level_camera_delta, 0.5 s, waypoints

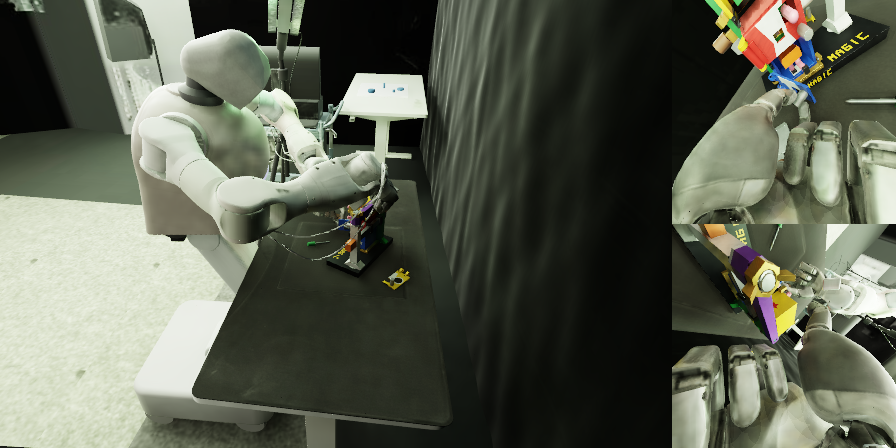R 95 584 1059, -31 82 49, -95 -29 -12, 94, tips -67 -41 197, -71 -153 196, -28 -79 96, -7 -84 89, 10 -90 78. L 22 753 1215, 54 28 -79, -40 91 5, 11, tips -39 84 190, -39 102 190, -25 77 97, -6 79 93, 13 85 83. Camera 816, 0 53 85, 100 0 0

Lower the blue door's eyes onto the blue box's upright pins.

R500500500500499500501t500499500i500500500r500500500 L501506500500500500489t500500500m500500500r500500500l500500500
